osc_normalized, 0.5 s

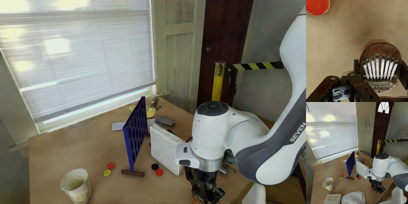R 456 170 44, 0 1 -100, -87 49 0, 51. Camera 425 524 587, 41 -78 -47, -90 -44 -6

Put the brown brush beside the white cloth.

[0.000, 0.003, -0.091, 0.000, 0.000, 0.000, 0.60]
